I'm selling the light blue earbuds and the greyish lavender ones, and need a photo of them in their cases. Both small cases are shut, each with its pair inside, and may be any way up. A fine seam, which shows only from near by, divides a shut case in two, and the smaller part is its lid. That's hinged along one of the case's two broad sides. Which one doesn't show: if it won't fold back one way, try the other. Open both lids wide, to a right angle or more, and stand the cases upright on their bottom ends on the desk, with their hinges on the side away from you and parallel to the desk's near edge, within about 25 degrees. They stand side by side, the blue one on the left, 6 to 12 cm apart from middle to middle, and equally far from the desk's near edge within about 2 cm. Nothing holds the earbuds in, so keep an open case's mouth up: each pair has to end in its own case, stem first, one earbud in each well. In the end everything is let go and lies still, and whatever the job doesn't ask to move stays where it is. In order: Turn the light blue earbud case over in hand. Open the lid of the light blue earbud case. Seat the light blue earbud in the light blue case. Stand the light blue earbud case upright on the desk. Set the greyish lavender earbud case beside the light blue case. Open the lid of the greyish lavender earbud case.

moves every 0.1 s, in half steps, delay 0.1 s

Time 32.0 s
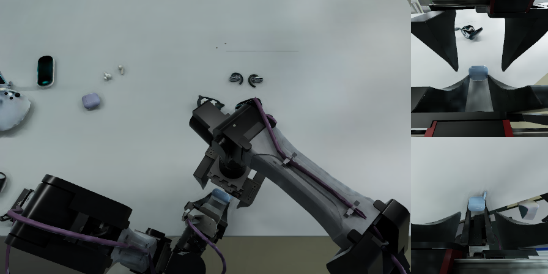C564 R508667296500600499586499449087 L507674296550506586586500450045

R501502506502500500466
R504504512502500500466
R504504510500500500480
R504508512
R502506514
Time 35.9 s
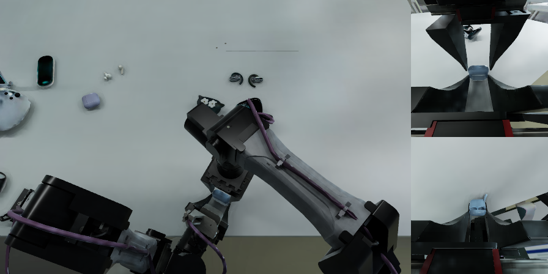C564 R509667297506600501586495449046 L508674296551506586586500449045

R498460512509500507500 L495504505
R500460512509500507500 L495504505
R500460510509500507500 L495504505
R500462510509500507500 L495504505
R500462510509500507500 L495504505
R500464510509500507500 L497504505
R500464510509500507500 L495504505
R500466510509500505500 L495504505
R499470508507500505500 L496504503
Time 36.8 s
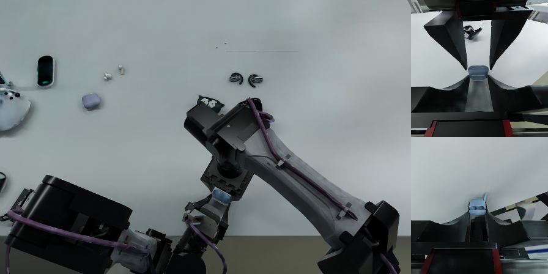C564 R509665298505600503586497449045 L508673296551506586586500449045

L496504503
R497554484485500494500 L496502503
R496580476478498489500 L496502503
R498578476478498487500 L496502503
R496570478480500491500 L496502503
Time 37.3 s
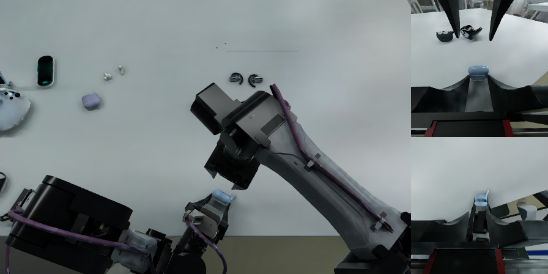C564 R509654301501599512586506449044 L508674296551506586586500449045

R496552487487500494500 L496502503
R497524492493500497500 L496502503
R494504499 L496502503
R494500501 L496502503
R494496503 L496502503
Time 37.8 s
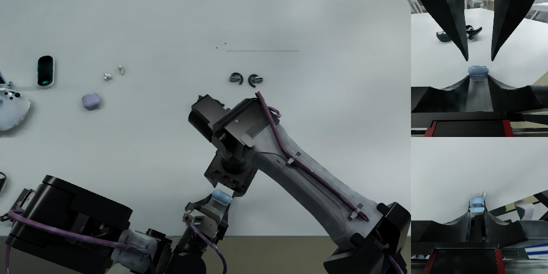C564 R510663299505600504586498448044 L508674296551506586586500449045

R494494503 L496502503
R496494501 L496502501
R494496503 L496502503
R498496500 L496502503
L496502503
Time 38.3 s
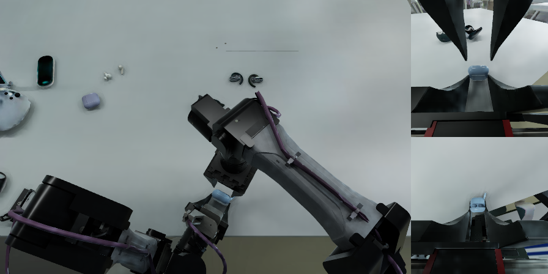C564 R509662299505600505586499449044 L508674296551506586586500449045

L496502503
L496502503
R500500500500500500522 L500502502
R500500500500500500522 L504502501
R503506508498500502513 L504502501
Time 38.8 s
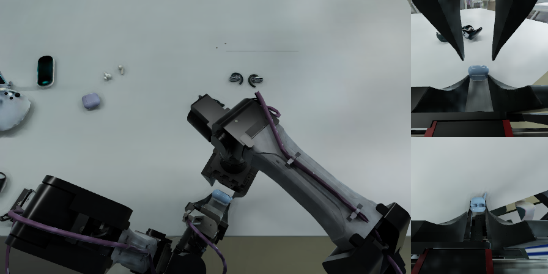C564 R509662299504600505586499449059 L508674296551506586586500449045

R506516513496500503500 L506502499
R511522518492500503500 L506502499
R511530520491500506500 L506502499
R513524520493500505500 L506502499
R515518520495500505500 L506502499
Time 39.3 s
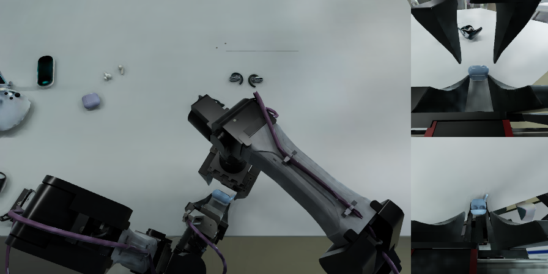C564 R509665300503600502586498449065 L508674296551506586586500449045

R515518516494500503500 L506502499
R514522514492498503500 L506502499
R512522512492498501500 L506502499
R516518512494504503500 L506502499
R518512509498508502500 L506502499
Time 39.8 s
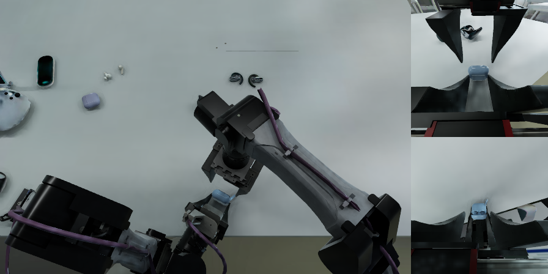C564 R510668302502600500586499448065 L508674296551506586586500449045

R525510502496512503500 L506502499
R526496500498512502500 L506502499
R519474505503510506500 L506502499
R511460508505508507500 L506502499
R508458509505506507500 L506502499
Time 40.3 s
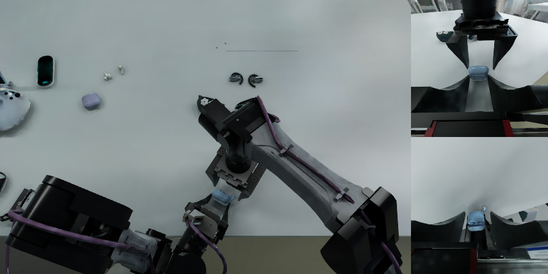C564 R513675301504600496584495446065 L508674296551506586586500449045

R508462509505506507500 L506502499
R510466509505506505500 L506502499
R509466507505504505500 L506502499
R507470507503504506500 L506502499
R505480503 L506502499
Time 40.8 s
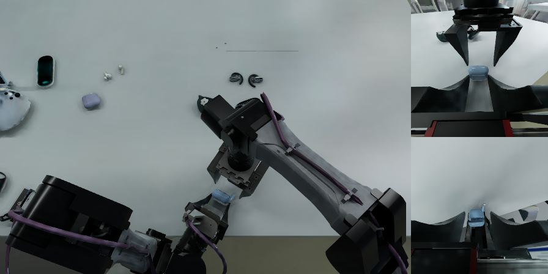C564 R513671302502600498583497444065 L508674296551506586586500449045

R502496500 L506502499
R502504498 L506502499
R499504496 L506502499
R500504498 L506502499
L506502499
L506502499
L506502499
L506502499
L506502499
L506502499
R500504500500500498460 L506502499
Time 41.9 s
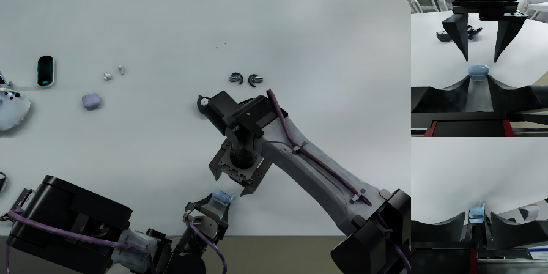C564 R514669303500600499582499443065 L508674296551506586586500449045

R500504500500500498460 L506502499
R500502500500500500460 L506502499
R500502500500500500480 L506502499
R500504500500500498489 L506502499
R500502500 L506502499
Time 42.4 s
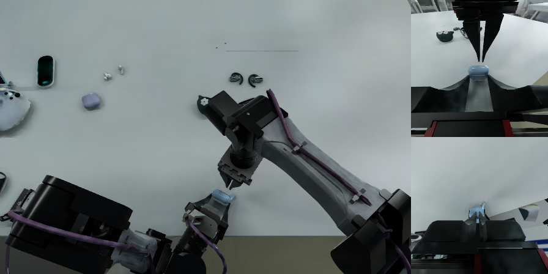C564 R514669303500600499582499443004 L508674296551506586586500449045

L506502499
R500502502 L506502499
R498502502 L506502499
L506502499
L506502499
R496500499502498500500 L506502499
R491498493502496500500 L506502499
R493498493 L506502499
R490496489500494500500 L506502499
R486492486500494500500 L506502499
R484492486502494500500 L506502499
R482492487502492500500 L506502499
R484492486502492500500 L506502499
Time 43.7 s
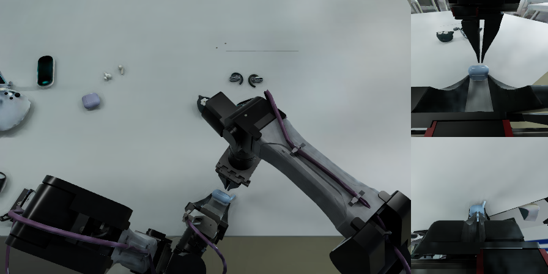C564 R512668301500600499583499444004 L508674296551506586586500449045

R486492490502494500500 L506502499
R490498491 L506502499
R493498495 L506502499
R495500497 L506502499
R495500497 L506502499
R495500497 L506502499
R495500497 L506502499
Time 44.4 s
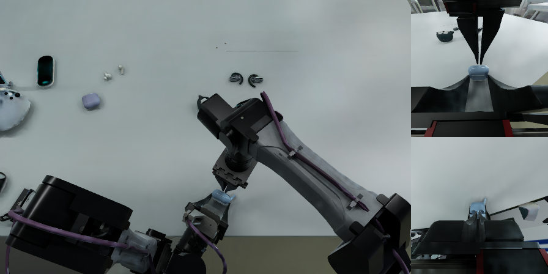C564 R511667300500600499584499446004 L508674296551506586586500449045

R497500496 L506502499
L506502499
L506502499
L506502499
L506502499
L506502499
L506502499
R493502493498498500500 L506502499
R488502486498496500500 L506502499
R488502488 L506502499
R485502484498494500500 L506502499
